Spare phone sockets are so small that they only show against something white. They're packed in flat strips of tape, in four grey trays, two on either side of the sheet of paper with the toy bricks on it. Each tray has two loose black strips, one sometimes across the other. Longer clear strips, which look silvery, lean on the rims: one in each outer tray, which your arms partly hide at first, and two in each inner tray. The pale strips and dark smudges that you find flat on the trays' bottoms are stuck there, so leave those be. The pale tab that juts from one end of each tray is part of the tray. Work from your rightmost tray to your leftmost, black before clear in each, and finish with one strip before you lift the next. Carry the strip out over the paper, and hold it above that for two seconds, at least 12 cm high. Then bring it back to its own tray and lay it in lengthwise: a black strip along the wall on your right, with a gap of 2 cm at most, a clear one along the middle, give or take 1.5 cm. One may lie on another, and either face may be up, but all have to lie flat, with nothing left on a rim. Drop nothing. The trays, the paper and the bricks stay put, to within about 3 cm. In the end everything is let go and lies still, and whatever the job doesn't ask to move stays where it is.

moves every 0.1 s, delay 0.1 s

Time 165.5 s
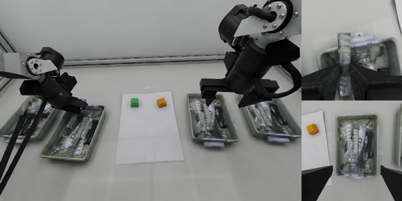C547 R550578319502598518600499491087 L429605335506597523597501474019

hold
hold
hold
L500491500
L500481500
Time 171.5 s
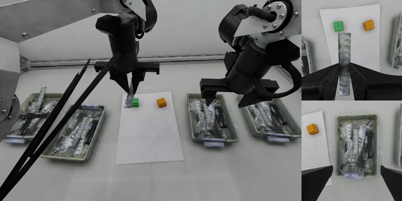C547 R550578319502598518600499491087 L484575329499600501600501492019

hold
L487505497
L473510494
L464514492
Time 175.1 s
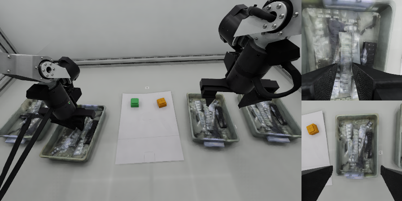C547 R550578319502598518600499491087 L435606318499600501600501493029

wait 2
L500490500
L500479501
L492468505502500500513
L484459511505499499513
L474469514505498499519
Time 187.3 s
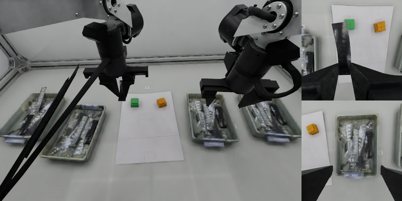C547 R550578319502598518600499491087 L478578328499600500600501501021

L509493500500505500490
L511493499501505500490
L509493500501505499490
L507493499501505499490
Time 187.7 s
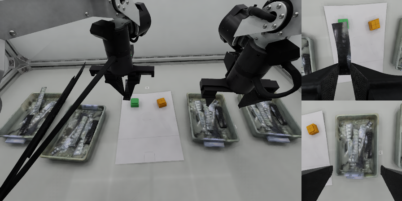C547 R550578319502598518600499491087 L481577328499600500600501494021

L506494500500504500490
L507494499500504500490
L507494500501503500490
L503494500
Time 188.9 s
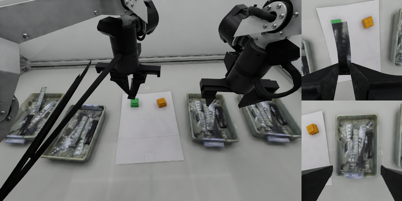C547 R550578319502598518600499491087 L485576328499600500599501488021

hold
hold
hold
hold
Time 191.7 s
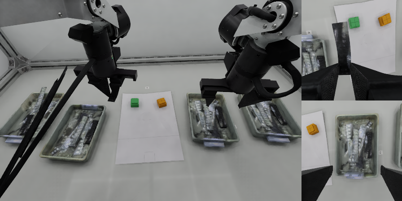C547 R550578319502598518600499491087 L468579328499600500599501485021

L463511499
L464510498
L464510498499500500490
L465510498
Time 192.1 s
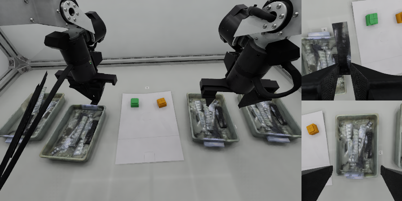C547 R550578319502598518600499491087 L454582328499600500599501485021

L465510499
L465509499
L465509499500500500490
L465509499
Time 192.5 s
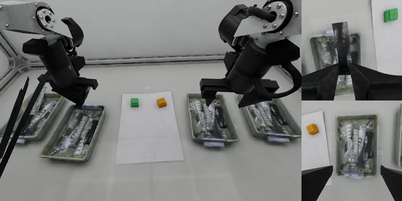C547 R550578319502598518600499491087 L440585328498600500599502484021

L465509499
L465509499
L465509499
L465509499500500499490
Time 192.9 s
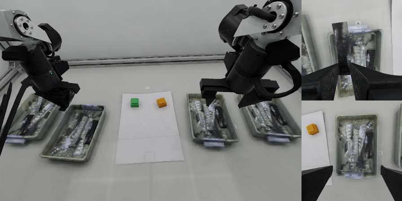C547 R550578319502598518600499491087 L426588328498600500599502483021

L465508500
L465508500
L466509500
L466511500
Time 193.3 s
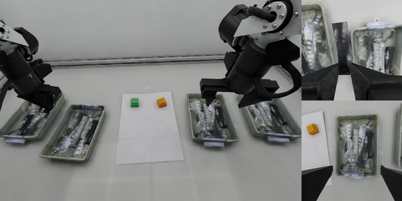C547 R550578319502598518600499491087 L411590328498600501598502482021

L466512499499500500490
L474519500
L483523500
L491522499
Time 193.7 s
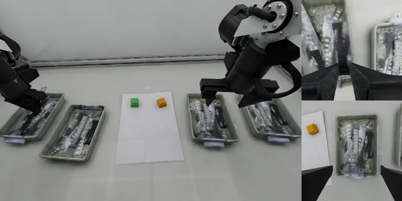C547 R550578319502598518600499491087 L400595328498600501598502482021

L497519498
L500516499
L501515498
L501513498
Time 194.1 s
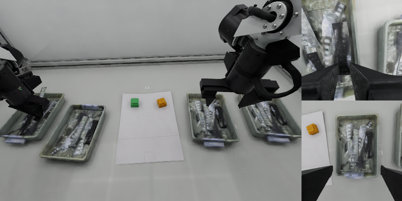C547 R550578319502598518600499491087 L398602328498600501598502482021

L501511499
L502510499
L502510499
L501508499
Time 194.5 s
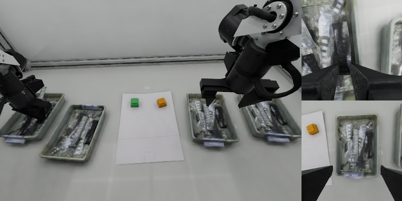C547 R550578319502598518600499491087 L398605328498600501598502482021

L501506499
L501504499
L499503499500499499514
L498503499500499499509
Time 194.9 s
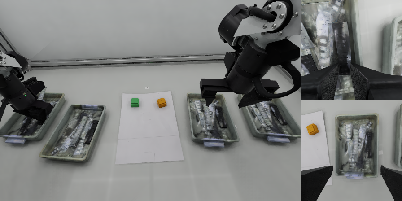C547 R550578319502598518600499491087 L398607328498600501598502482022

L499503500499500500505
L500502500
L500502500
hold
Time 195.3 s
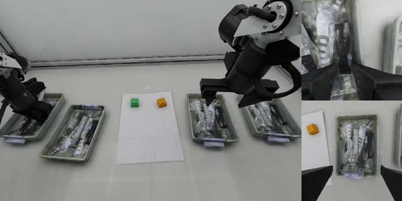C547 R550578319502598518600499491087 L398607328498600500598502482030

L500492500
L500483500
L497472500501494500508
L494466501502487500508
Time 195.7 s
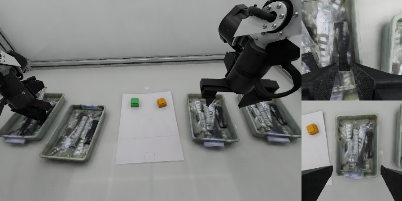C547 R550578319502598518600499491087 L398604327499600498599501483031

L485474500502484500505
L480487498501486500500
L480495496500488500500
L489498498500493500500
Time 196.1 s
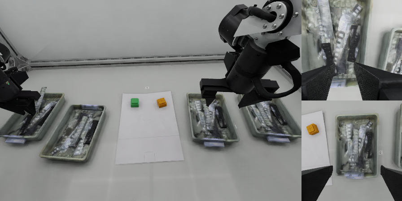C547 R550578319502598518600499491087 L393596327498600500600502501037

L491500498500494500500
L491501498500493500500
L489501497500493500500
L491501498500494499500
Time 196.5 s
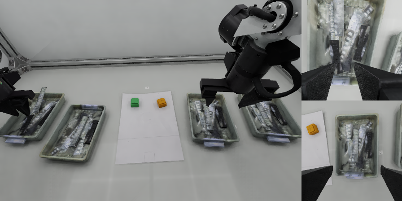C547 R550578319502598518600499491087 L389595326498600500600502509037

L491500499500495499500
L492501499500495500500
L493501498500494500500
L494501499500495500500
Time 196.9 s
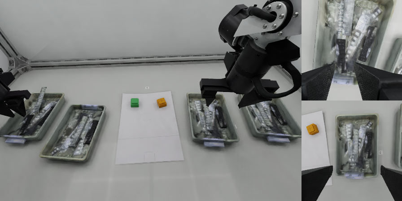C547 R550578319502598518600499491087 L386596325499600500599501515037

L496501499
hold
hold
hold
L498510500
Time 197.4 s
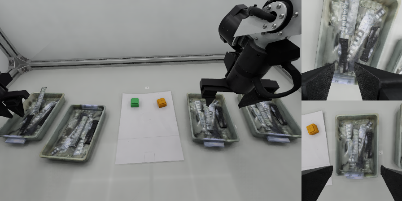C547 R550578319502598518600499491087 L385596325499600500598501518037

L498518500
L498521498
L500518497
L500514498
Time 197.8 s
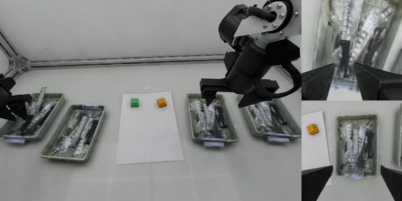C547 R550578319502598518600499491087 L384601325499600500598501519037

L500512499
L500510499
L500509499
L500509499
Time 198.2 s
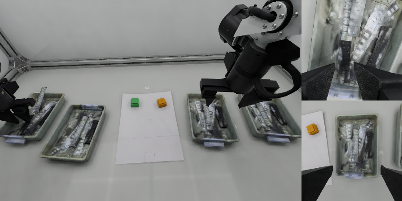C547 R550578319502598518600499491087 L384605325499600500598501519037

L500509498
L500507498
L500505498
L500503499500501500475
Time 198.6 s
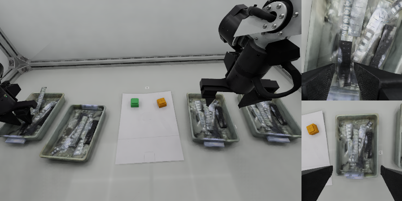C547 R550578319502598518600499491087 L384607325499600500598501519037

L500502499500501500475
L500501499500500500485
L500501499500500500491
L500501499500500500491
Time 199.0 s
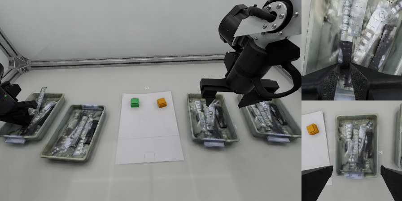C547 R550578319502598518600499491087 L384608325499600500598501519021

L500501499500501500492
hold
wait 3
L500490499
L500480499
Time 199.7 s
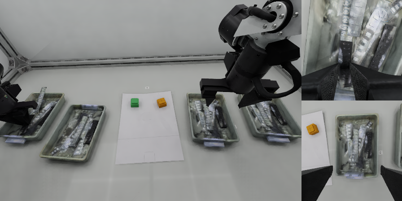C547 R550578319502598518600499491087 L384608325499600500598501518021

L509467501
L517457506502502501490
L527466507502503501490
L533479506502503500490
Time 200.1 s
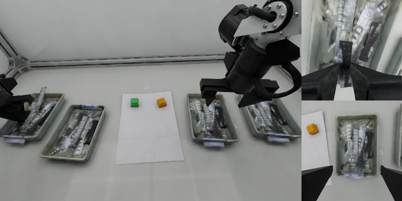C547 R550578319502598518600499491087 L388598324499600499599501517021

L536487503
L538490501500502500490
L538489501500503500490
L537489501500504500490
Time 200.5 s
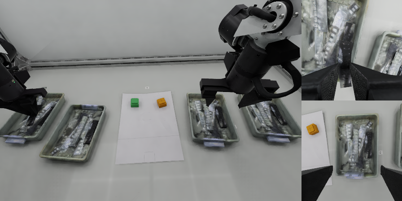C547 R550578319502598518600499491087 L401594325499600499599501514021

L536489501501503500490
L537489501501503500490
L537488501
L537488501501503500490
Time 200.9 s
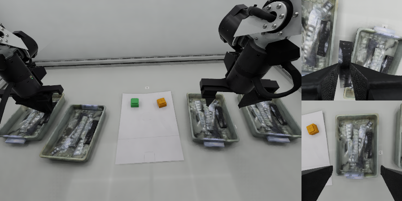C547 R550578319502598518600499491087 L415591325499600499599501511021

L536487503501503500490
L536487503501503500490
L536487504502503500490
L537488503502503500490
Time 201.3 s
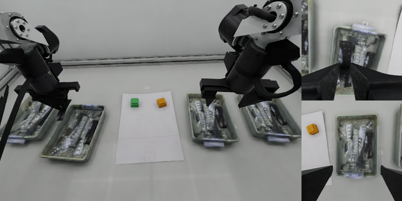C547 R550578319502598518600499491087 L429588326499600499600501507021

L537488502
L537489502500503500490
L537488503500503500490
L538488503501503500490
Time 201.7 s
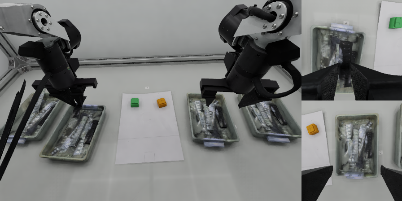C547 R550578319502598518600499491087 L443585326499600499600501504021

L538487503502503499490
L538488503502503499490
L537488503
L538488502501502500490
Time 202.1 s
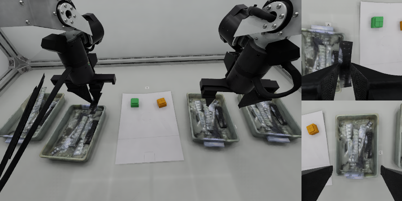C547 R550578319502598518600499491087 L456582327499600500600501500021

L538488502501503500490
L539487502501503499490
L535488502501503499490
L531488502502502499490
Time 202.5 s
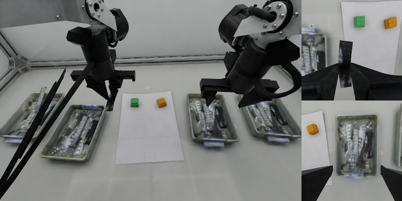C547 R550578319502598518600499491087 L470579327498600499600502497021

L526489502
L516491501
L513493501501501499490
L512493500
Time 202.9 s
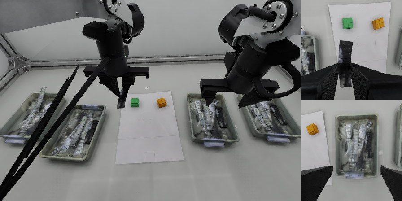C547 R550578319502598518600499491087 L477577328499600500600501495021

L514494500
L513494499
L512494499501501499490
L511494499
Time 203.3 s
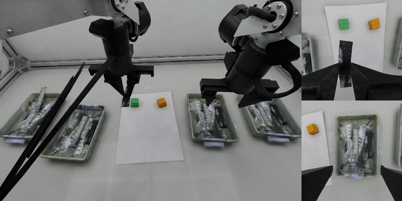C547 R550578319502598518600499491087 L481577328499600500600501495021

L511494499
L510494499
L507495499
L504496499
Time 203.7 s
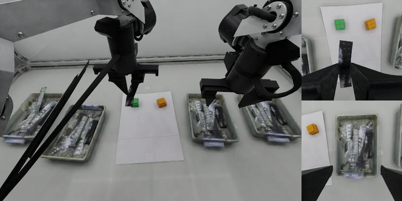C547 R550578319502598518600499491087 L484576328499600500600501494021

L503496499
L503496498
L503497499
L502498499
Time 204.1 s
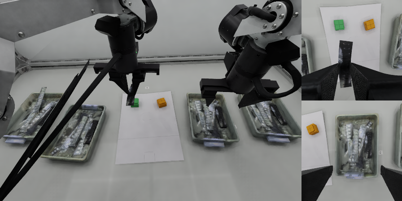C547 R550578319502598518600499491087 L484575328499600500600501494021

hold
hold
hold
hold
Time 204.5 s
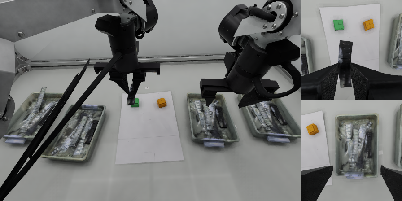C547 R550578319502598518600499491087 L485575328499600501600501494021

hold
hold
hold
hold
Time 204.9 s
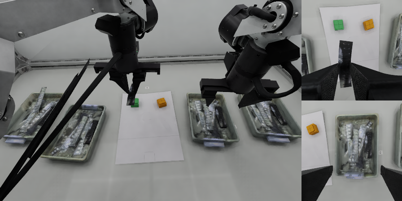C547 R550578319502598518600499491087 L485575328499600501600501494021

hold
hold
hold
hold
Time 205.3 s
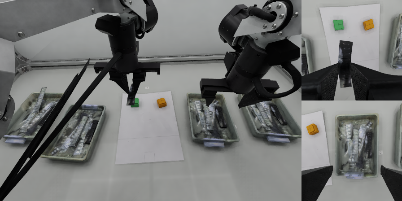C547 R550578319502598518600499491087 L485575328499600501600501494021

hold
hold
hold
hold
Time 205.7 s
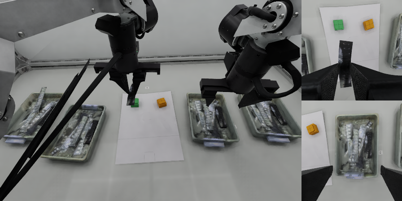C547 R550578319502598518600499491087 L485575328499600501600501494021

hold
hold
hold
hold
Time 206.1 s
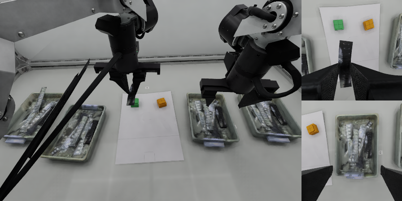C547 R550578319502598518600499491087 L485575328499600501600501494021

hold
L486503501
L472506503
L462509504
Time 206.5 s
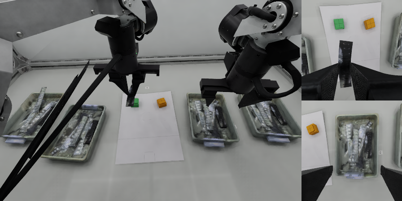C547 R550578319502598518600499491087 L483576328499600500600501493021

L460508504
L462509501
L463509501
L463509502
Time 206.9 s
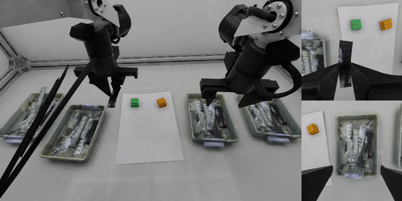C547 R550578319502598518600499491087 L468579329499600500600501494021

L463509502
L463508502
L463508502
L463508503
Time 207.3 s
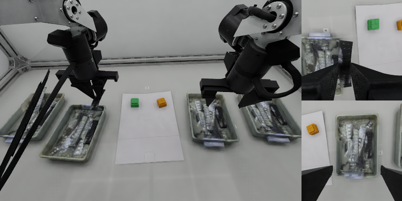C547 R550578319502598518600499491087 L454582330499600500600501494021

L463508502
L464508502
L464507502
L464507503
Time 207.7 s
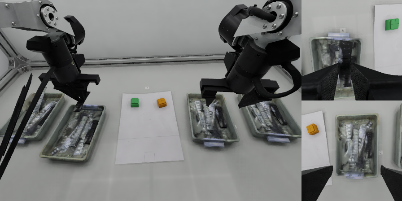C547 R550578319502598518600499491087 L440585331499600499600501494021

L464507503
L465507503
L465507503
L464507503
